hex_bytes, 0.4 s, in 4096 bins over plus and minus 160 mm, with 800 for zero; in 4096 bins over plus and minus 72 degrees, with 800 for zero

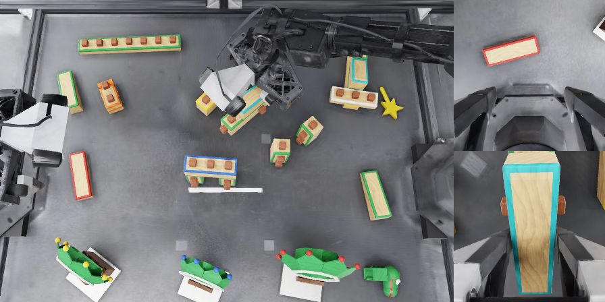R 68 727 338, 4 100 -1, -67 3 74, 31. L -277 593 157, 13 99 -1, -1 -1 -100, 56. Camera 806, 0 96 29, 100 0 0

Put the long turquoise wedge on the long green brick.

8E887A79B7FB8027C8FFF800800800800800800000
